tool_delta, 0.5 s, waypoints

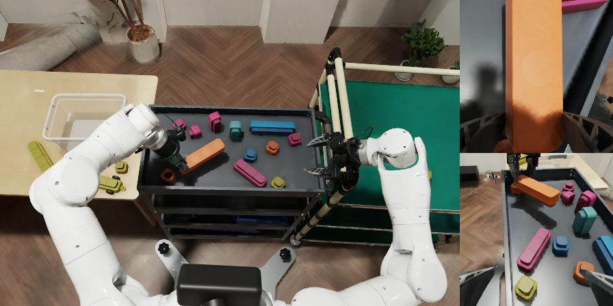R 270 898 441, -77 61 18, 20 -4 98, 75. L -133 1027 475, 44 89 -12, 48 -35 -81, 46. Camera 1199, 2 89 45, 100 -3 0

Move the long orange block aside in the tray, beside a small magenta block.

R500500500 L499473466519530443455
